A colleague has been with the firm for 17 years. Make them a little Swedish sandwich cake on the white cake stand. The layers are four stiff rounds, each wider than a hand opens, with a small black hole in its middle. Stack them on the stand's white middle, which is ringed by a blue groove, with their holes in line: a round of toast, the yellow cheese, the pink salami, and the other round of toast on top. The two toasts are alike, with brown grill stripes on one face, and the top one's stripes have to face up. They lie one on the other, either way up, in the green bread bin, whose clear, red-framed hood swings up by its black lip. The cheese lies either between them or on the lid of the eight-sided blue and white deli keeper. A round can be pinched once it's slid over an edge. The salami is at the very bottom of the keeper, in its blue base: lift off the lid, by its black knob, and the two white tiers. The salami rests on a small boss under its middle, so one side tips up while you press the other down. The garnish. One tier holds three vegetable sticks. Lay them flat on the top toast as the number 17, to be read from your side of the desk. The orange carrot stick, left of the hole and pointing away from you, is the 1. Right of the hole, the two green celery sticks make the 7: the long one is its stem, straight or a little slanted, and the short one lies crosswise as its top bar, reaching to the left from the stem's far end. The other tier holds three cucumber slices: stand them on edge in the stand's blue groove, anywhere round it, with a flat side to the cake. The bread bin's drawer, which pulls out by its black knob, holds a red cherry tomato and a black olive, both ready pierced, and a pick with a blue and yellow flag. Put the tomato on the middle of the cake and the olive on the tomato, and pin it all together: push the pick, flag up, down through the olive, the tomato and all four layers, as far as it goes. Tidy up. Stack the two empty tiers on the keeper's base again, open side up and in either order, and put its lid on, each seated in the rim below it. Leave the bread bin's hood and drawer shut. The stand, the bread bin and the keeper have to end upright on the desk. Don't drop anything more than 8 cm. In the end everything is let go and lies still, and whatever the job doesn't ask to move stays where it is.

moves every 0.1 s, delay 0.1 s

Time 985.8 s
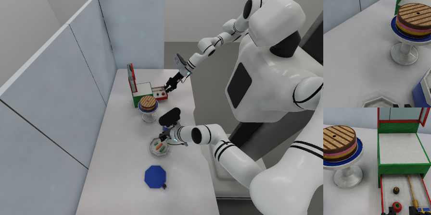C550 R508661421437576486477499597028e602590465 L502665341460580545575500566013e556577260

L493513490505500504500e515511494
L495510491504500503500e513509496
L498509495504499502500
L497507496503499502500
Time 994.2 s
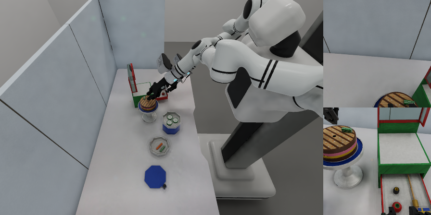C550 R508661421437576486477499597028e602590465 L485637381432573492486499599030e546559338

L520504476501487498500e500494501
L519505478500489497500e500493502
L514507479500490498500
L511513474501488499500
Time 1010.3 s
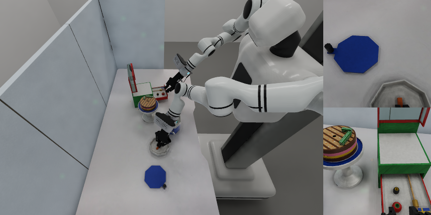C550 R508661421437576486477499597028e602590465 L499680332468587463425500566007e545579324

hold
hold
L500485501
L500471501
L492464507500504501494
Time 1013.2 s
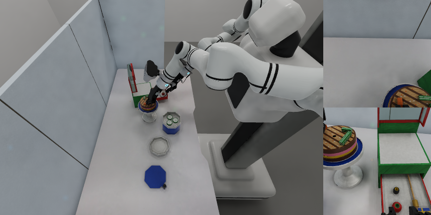C550 R508661421437576486477499597028e602590465 L483644376451587499496499600007e539557328

hold
hold
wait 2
R490506497 L500500500499501500514
R481512495 L500500500499501500509
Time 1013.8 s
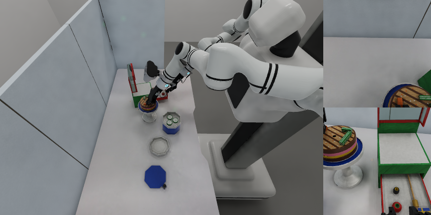C550 R507662421437576486478499597028e601590464 L483644376451587499496499600008e539557328

R485511493 L501488500500501501507
R493509494 L502477499
R498511497 L501478494501508503500
R499511498 L503486491503514505500
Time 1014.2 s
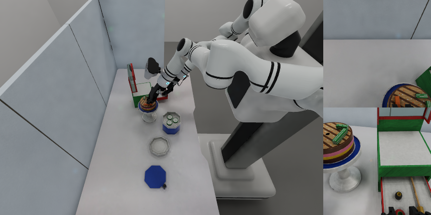C550 R503666420437576486478499597028e597593462 L484640376450586501500499600016e538554325

R500506498 L504496486503516505500
R501502499 L502498485503517506500
L504500486503518506500
L504500486504518506500
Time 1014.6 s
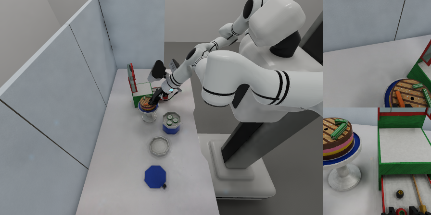C550 R502668419437576486478499597028e598594461 L487638372446582517525496597016e533552308

L504500487504517505500
L504500486503517505500e505514451
L505500487503517506500e509517450
L506503484503516506500
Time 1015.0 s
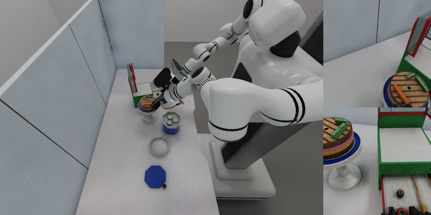C550 R502668419437576486477499597028e598594461 L490639368447576536551495586016e534555289

L506503485503517506500
L505501486503517506500
L502501489502510503500e513507473
L502500491502509503500e513507477
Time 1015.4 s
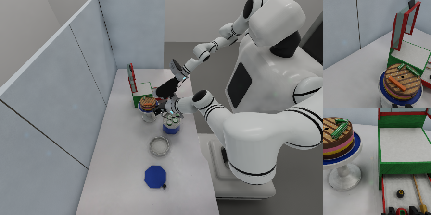C550 R503668419437576486477499597028e598594461 L493640364451571552570496571016e539557274

L504502492502510503500
L502502489501509503500
L499499493501505502500
L499499494501505502500e507502490
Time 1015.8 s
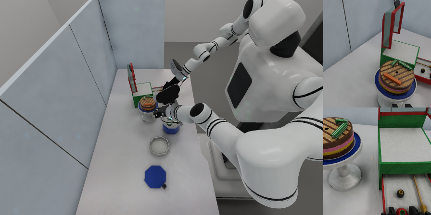C550 R503668419437576486477499597028e598594461 L496640362457567560579497561016e543558267

L501501494501507503500e507502490
L501502493501505501500
L501501494501506502500
L500498495501507503500
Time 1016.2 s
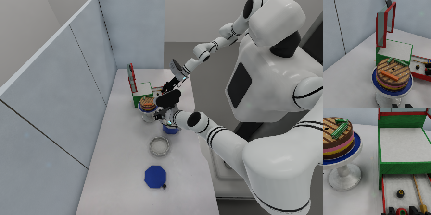C550 R503668419437576486477499597028e598594461 L497641360461565565584498554016e545558264

L499500495500504502500
L497499497
L498498499
L498499499
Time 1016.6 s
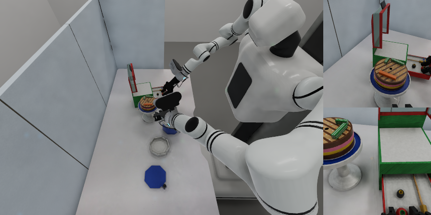C550 R503668419437576486477499597028e598594461 L497641359463564567587499550016e545557263

L498499499
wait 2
R500500500499500499482
R500500500499500499482
R499500501500500500488
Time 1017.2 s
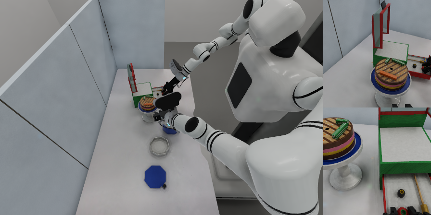C550 R503668419437577485477500597020e597594461 L497641359463564567587499549016e545557263

R499500501500500500493
R500500501500500500493
R500500500500500500493
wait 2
R500486501
R500472500
